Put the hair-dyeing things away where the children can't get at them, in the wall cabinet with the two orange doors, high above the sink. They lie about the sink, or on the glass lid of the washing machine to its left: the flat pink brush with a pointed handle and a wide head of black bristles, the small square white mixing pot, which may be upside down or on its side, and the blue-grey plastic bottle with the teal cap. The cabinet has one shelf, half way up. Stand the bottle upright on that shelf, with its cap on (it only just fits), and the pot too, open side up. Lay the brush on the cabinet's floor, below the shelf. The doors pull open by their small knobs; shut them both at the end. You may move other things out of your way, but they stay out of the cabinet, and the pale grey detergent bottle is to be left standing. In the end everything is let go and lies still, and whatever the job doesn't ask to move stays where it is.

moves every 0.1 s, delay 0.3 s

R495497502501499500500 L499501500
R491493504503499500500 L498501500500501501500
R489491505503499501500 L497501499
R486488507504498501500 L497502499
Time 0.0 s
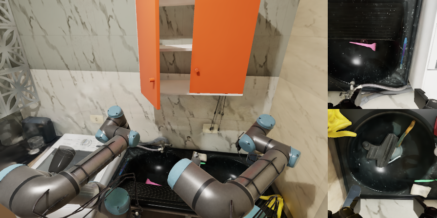C524 R624667462508588547401501515088 L443668490508589545401501516088

R484487507505498501500 L496502499499502501500
R482485508505498501500 L496502499
R481485508506497501500 L496502499
R481484508506497501500 L496502500
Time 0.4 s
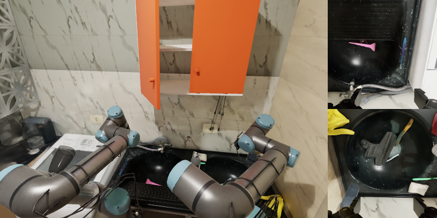C524 R621666463507587549401500514088 L442668490508589545401500517088

R481484509506497501500 L496502500499502501500
R481484509506497501500 L496502500
R485487507504498501500 L497501500
R485487507505498501500 L497501500
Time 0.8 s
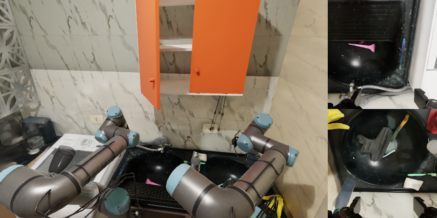C524 R617662465505585553401499512088 L441669490508589545402500518088

R484487506505498501500 L497501500499501501500
R483486507505498501500 L497501500
R481485507505498501500 L496501500499502501500
R481484507506497501500 L496501500
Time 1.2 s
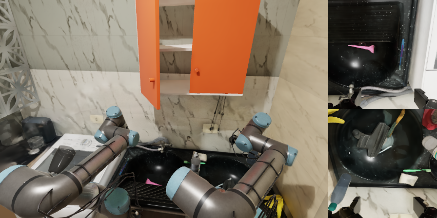C524 R613659467503583556401497510088 L440670490508589544402499519088

R480483507506497501500 L496501500499502501500
R480483507506497501500 L496501500
R481484507506497501500 L496501500500502502500
R481484507506497501500 L496501500
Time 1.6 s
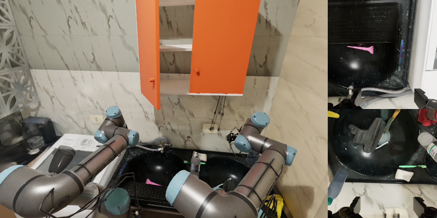C524 R609656468501580560400496508088 L439670490508590543402499520088

R481484507506497501500 L496501500499502502500
R480484507506497501500 L495502499
R480484507506497501500 L495502499
R480483506506497501500 L495502499499502501500
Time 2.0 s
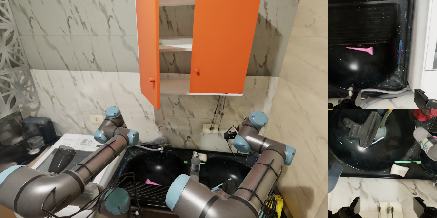C524 R605653470499577563400495505088 L439670490507590543402498522088

R480483506506497502500 L495502500
R480483506506497502500 L496502500499502501500
R480484506506497502500 L496501500
R480484506506497502500 L496501500499502501500
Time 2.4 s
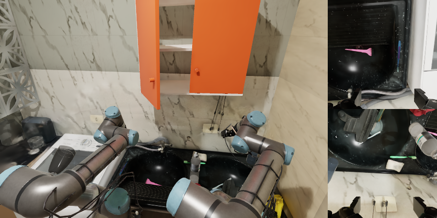C524 R600649472497574567400494502088 L437671490507590542403497523088

R480484505506497501500 L496501500
R479484505506496501500 L496501500499502501500
R479484505506496502500 L495501500
R479484505506496502500 L495501500500502501500
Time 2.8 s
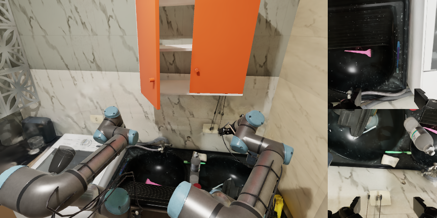C524 R595646473494571570400492500088 L436672489507591541403496525088

R479484505506496502500 L495501500500502501500
R479484505506496502500 L496501500500502501500
R480484504506497502500 L496502500499502501500
R480484504506496502500 L496503499
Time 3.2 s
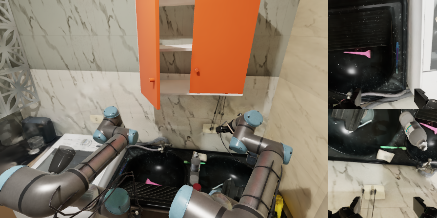C524 R591642475491568573400491496088 L435672489507591541404495526088

R480484503506496502500 L496503499499502501500
R479484503506496502500 L496502499
R479484503506496502500 L495502499499502502500
R479484503506496502500 L495502499
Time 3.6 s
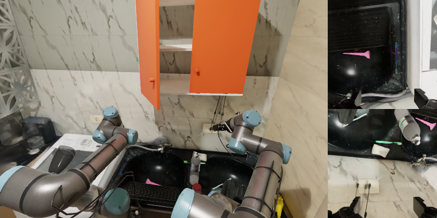C524 R586639476488564576401490493088 L434672489507591540404495528088

R479485503506496502500 L495503499499502502500
R479485503506496502500 L495502500
R479486503506496502500 L495502500499502501500
R479486503506496503500 L496502500
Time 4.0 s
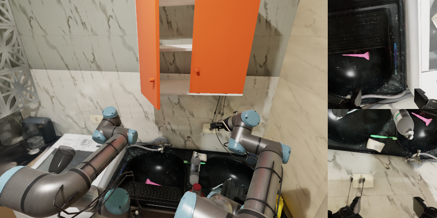C524 R581635477485560579401489489088 L433673489506592540405494529088

R479486503505496503500 L496502500499502501500
R479485502505496503500 L496502500
R480485502505495503500 L496501500499502501500
R480484502506495503500 L496501500
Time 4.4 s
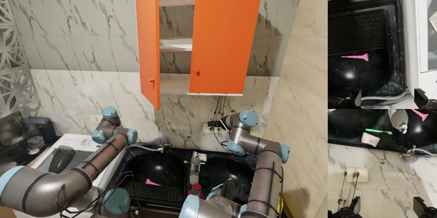C524 R576631478481555581402488486088 L432673489506592539405493531088

R480484502506495502500 L495501499499502501500
R479484502506495502500 L495501499
R480485502506496502500 L495501499499502501500
R480485501506496503500 L496501500
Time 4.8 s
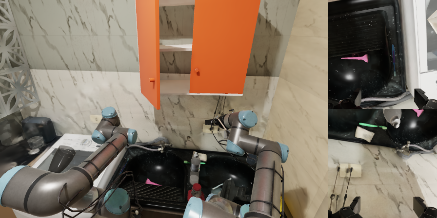C524 R571628478477551583403487481088 L431674489506592538406493532088

R480485501506496503500 L496501500500502501500
R480485501506495503500 L496501500500502501500
R479485500506495503500 L496502500
R479484500506495503500 L496502500499502501500
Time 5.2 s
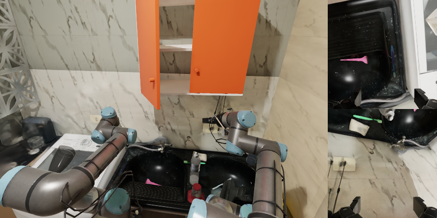C524 R567624479474547584404486477088 L430674489506593537406492533088

R479484500506495503500 L495503500
R479484500505495503500 L495503499499502501500
R480485500505495503500 L495502499
R480485500505495503500 L496502499499502501500
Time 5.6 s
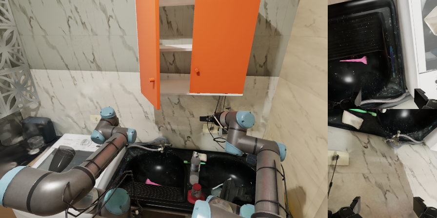C524 R562620479469541586405486473088 L429675489505593537407491535088

R481484500506495503500 L496502500
R480483499506495502500 L496502500499502501500
R480483499506494502500 L495502500
R480483499506494503500 L495501500499502501500
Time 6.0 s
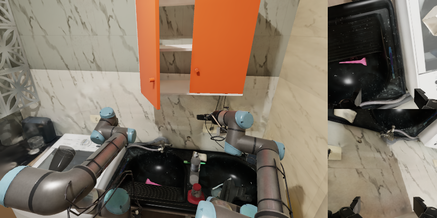C524 R557617479465537586406485468088 L428675488505593537407491536088

R480483499506494503500 L495501500
R480482499506495503500 L496501500499502501500
R481483499506495503500 L496501499
R481483498506495503500 L496501499499502502500
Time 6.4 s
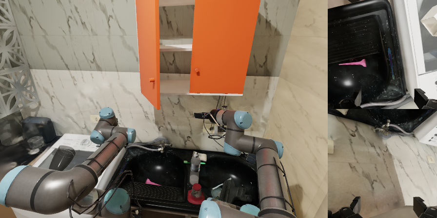C524 R553613479461532586408485464088 L427676488505593536408491538088

R481483498506495503500 L496501499
R481483498506494503500 L495501500499502502500
R480482497506494503500 L495501500
R480482497506494503500 L495501500500502501500
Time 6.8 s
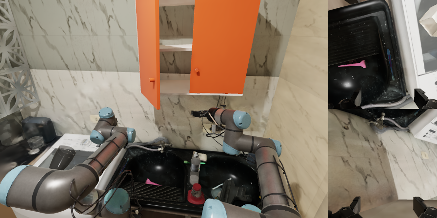C524 R548609479456527586410485459088 L426676488505594535409490539088

R480482497506494503500 L495502500
R480482497506494503500 L495502500500502501500
R482483498506495502500 L496502500
R482483497506494502500 L496503499499502501500
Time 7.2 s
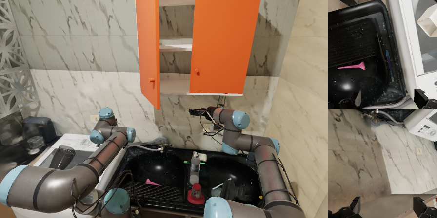C524 R543605479452521585412485454088 L425677488504594535409489541088

R482483497506494503500 L496502499
R481483497506494503500 L495502499499502501500
R481482496506494503500 L495502499
R481482496506494503500 L495502499499502501500
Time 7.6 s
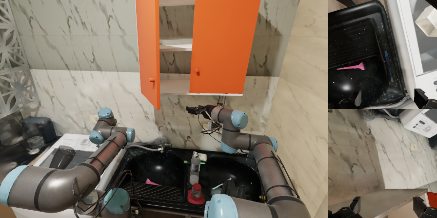C524 R539601478448516584415485449088 L424677488504594535410488542088

R481482496506494503500 L495502500
R481482496506494503500 L495502500499502501500
R483484497505495503500 L496502500
R483484496505495503500 L496501500499502501500
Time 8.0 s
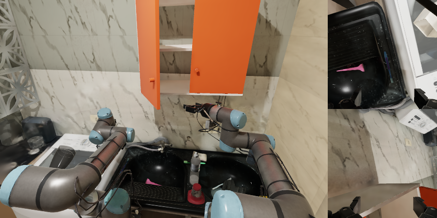C524 R535597477443511582418486445088 L423678488504594534411488543088

R483484496506494503500 L496501500
R482483495506494503500 L496501500499502501500
R481483495506494503500 L495501500
R481483495506494503500 L495501500499502501500
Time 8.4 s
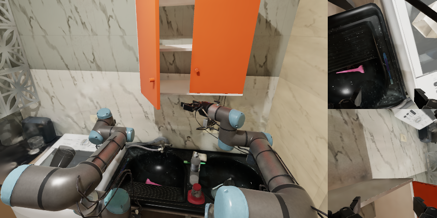C524 R530593477440506579421487441088 L422678487503594533411488545088

R481482495506493503500 L495501500
R481482495506493503500 L495502499499503501500
R485485496505494502500 L496501500
R485486496506495502500 L496501500
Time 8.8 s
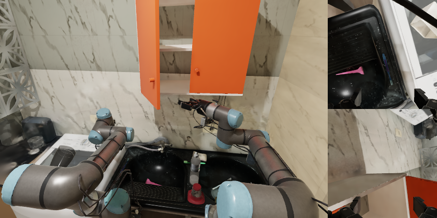C524 R526589476436501577424488436088 L421679487503595532412487546088

R484485496506495502500 L496501500
R483484495506494503500 L495501500499502501500
R482483495506494503500 L495501500
R482483494506493503500 L495501500
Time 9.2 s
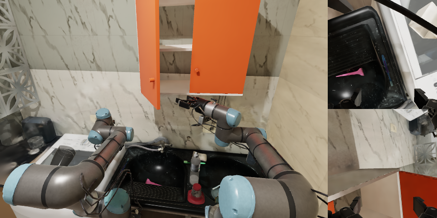C524 R522585475432496573427490432088 L420679487503595532413487548088

R482483494507493503500 L495502499499502501500
R482483494506493503500 L495502499
R482483494507494503500 L495502499499502501500
R482483494506494504500 L495502499499502501500
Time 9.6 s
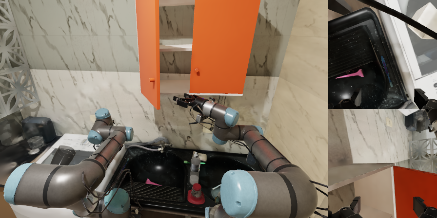C524 R518582474429491569431492428088 L419680487503595531414487549088

R482483493506494504500 L495502500499503501500
R482483493506494504500 L494501500499503501500
R482483493506494503500 L494501500
R482482493507493503500 L494501500499502501500
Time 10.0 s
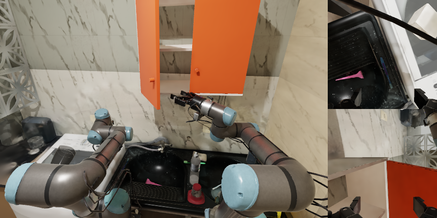C524 R514578473425485565435494424088 L417680487503595530415486551088

R484485494506494503500 L495501500
R484485493505495502500 L495502499499502501500
R484486492504496502500 L494502499
R484485491503497502500 L494502499499503502500
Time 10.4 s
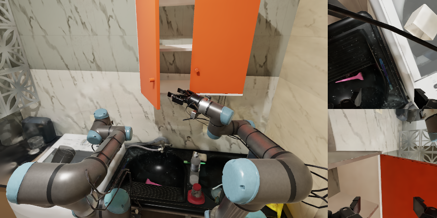C524 R510574471423480560439497421088 L416681487503596529416486553088

R483485491503497502500 L493502499499503502500
R483484491503497502500 L493502499499503502500
R484485490502498501500 L490503499499504502500
R485486490 L488504499498505502500
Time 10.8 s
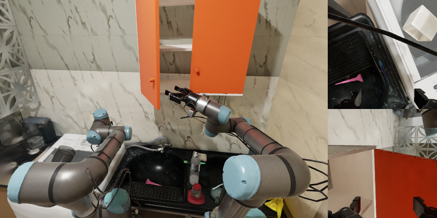C524 R506570469421476556442499418088 L415682486502596529417486554088

R484490490 L485506498498506502500
R483493489 L484506498498506503500
R482495488 L483507498498507503500
R481497488 L483506498498507503500
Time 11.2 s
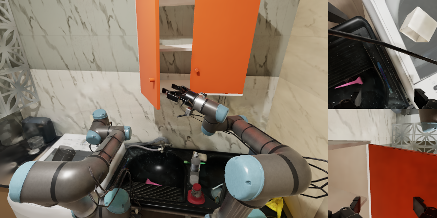C524 R502567467420475555444499417088 L413682486501596528419485557088

R481498488 L482506498497507503500
R480498488 L482506498497507503500
R480499489 L482506497497507503500
R479500490 L482507497497507503500
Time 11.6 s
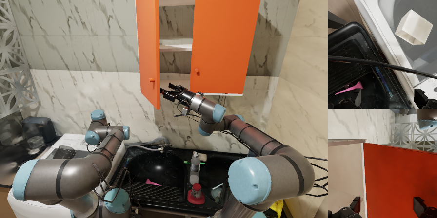C524 R497566465420475554444500417088 L409684485501597526423484561088

R479500490 L482507497497507503500
R479500491 L482507497497507503500
R479500491 L482506497498507503500
R478500492 L482506497498507503500
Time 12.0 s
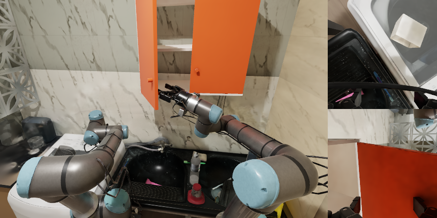C524 R493566462420475554444500417088 L404686485500597523427484566088

R478500492 L482506497498507502500
R478499493 L482506497498507502500
R478499493 L482506497497507502500
R478499493 L482506497497507502500
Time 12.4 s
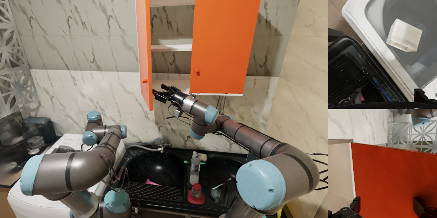C524 R488566460420475554444500417088 L400688484499598521431484571088

R477500494 L482506498497507503500
R477500494 L482506497497507503500
R477500495 L482506497497507503500
R477500496 L482506497498506503500
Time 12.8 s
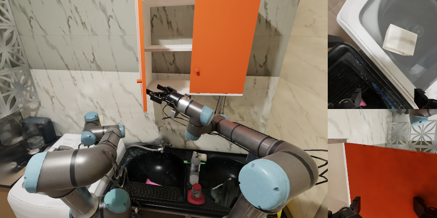C524 R482565459420475554444500417088 L396689483498598519436484575088

R477500496 L481506497498506502500
R477500497 L481506497498507502500
R477500497 L481506497498507502500
R477500498 L481506497497507502500
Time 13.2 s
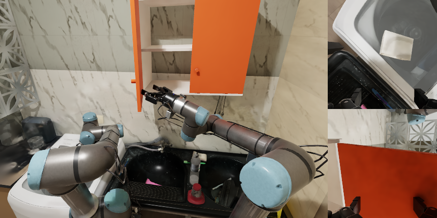C524 R477566458420475554444500417088 L392691483497598517441484579088

R478500498 L482506497497507503500
R479500499 L482507497497507503500
R481500499 L482507497498507503500
R483500499 L482507498498507502500
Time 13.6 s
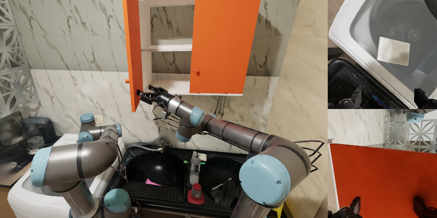C524 R472566457420475554444500417088 L387693482496599515446485582088

R486500500 L482507498498506502500
R488500500 L482507498498506502500
R491500500 L482507497498506502500
R494500500 L482507497498507502500
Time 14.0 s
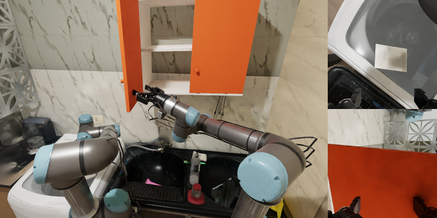C524 R467566457420475554444500417088 L383695481495599514451486586088

R500497501 L484509498498506502500
R506494502 L487510499498505502500
R509492502 L490510500499503501500
R512490502 L493508500
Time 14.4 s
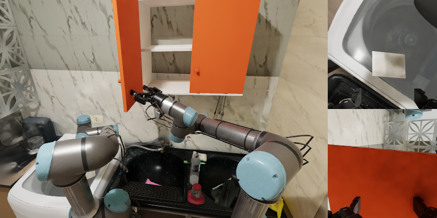C524 R465566457420475554444500417088 L379696480494599512456486589088

R512489502 L495507500
R512490502 L496506500499501500500
R512490502 L497505500
R511491502 L498504500
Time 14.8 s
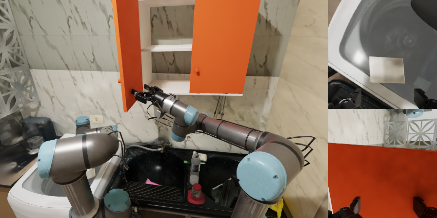C524 R466564458420475554444500417088 L377698481493599511458487590088

R510492501 L498503500
R509492501 L498502500
R508493501 L498502500
R507494501 L498502500
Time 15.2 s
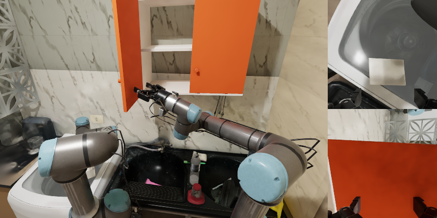C524 R469562458420475554444500417088 L376700480493599511459487590088

R507494501 L499502500
R506495500 L499502500
R505495500 L499502500500501501500
R505495500 L499502500
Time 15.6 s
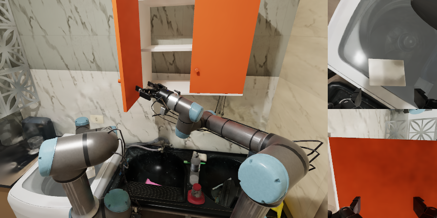C524 R471561458420475554444500417088 L376700481493599511459487590088

R504496500 L499502500
R504496500
R504496500
R504496500
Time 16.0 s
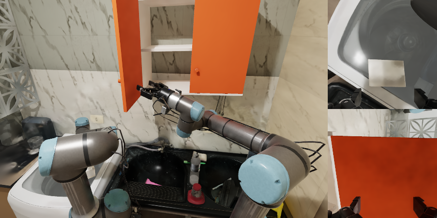C524 R472560459420475554444500417088 L375701480493599511460487591088

R504496500 L500501500
R504496500
R504496500
R504496500
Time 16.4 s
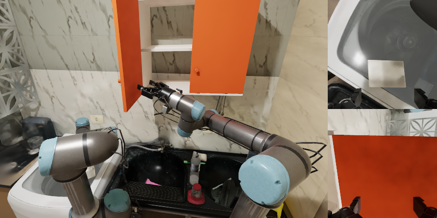C524 R473560459420475554444500417088 L375701481492599511460487591088

R504496500
R504496500 L499501500
R503496500
R502497500
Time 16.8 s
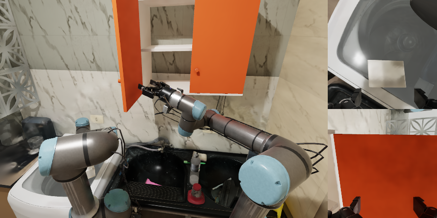C524 R474559459420475554444500417088 L375701481492599511460487591088

R502497500
R501498500
R501498499
hold
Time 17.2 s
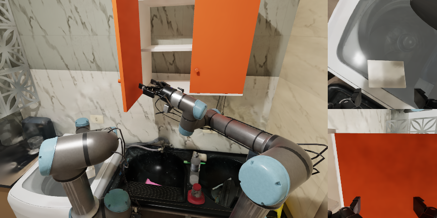C524 R475558459420475554444500417088 L375701481492599511460487591088

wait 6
L500501500
L499502500499499499500
L499503500
L499504500
L498503501
L498503501500499499500
L498503501
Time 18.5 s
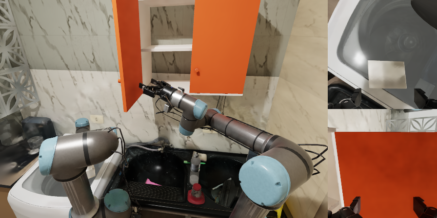C524 R475558459420475554444500417088 L375702480493599510460488591088

L498503501500498499500
L498503501
L498503501
L498503501500499499500
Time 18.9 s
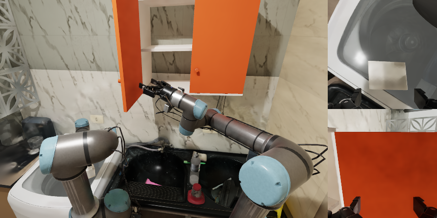C524 R475558459420475554444500417088 L375703480493599510459488591088

L498503502
L498503502500499499500
L498503502
L498502502500498499500
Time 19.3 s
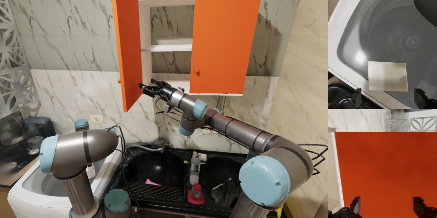C524 R475558459420475554444500417088 L374704480494599509458489590088

L498502501
L498502501
L498503501500498499500
L498502501
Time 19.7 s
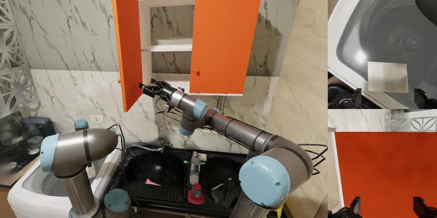C524 R475558459420475554444500417088 L374705481495599509457490590088

L498502501
L498502502
L498502502500499499500
L498502502
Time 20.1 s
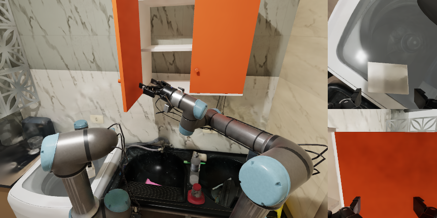C524 R475558459420475554444500417088 L374706481495600509456490589088

L498503502500499498500
L498503501
L498503501
L498503501500499499500
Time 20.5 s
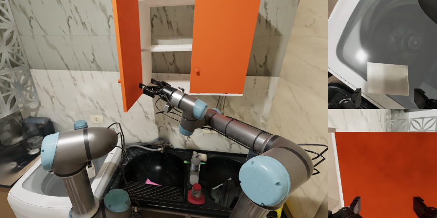C524 R475558459420475554444500417088 L373707481496600508456491589088

L498503501
L499503502
L499503502
L499503502500499499500
